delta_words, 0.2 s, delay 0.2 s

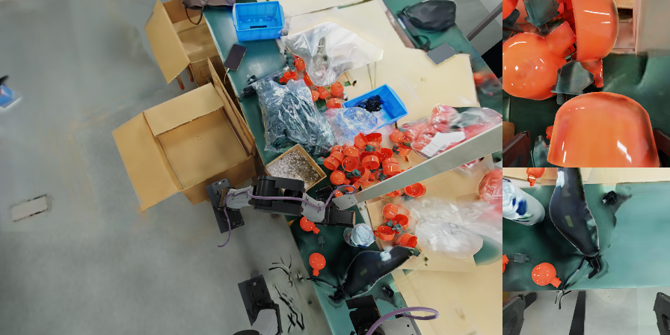R 316 722 -201, 43 89 15, 33 0 -94, 90. L 344 1001 163, 47 71 53, 51 27 -82, 85. Camera 1336, 0 96 28, 100 0 0

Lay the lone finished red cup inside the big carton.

L right 3 near 3 cw 1 close 1
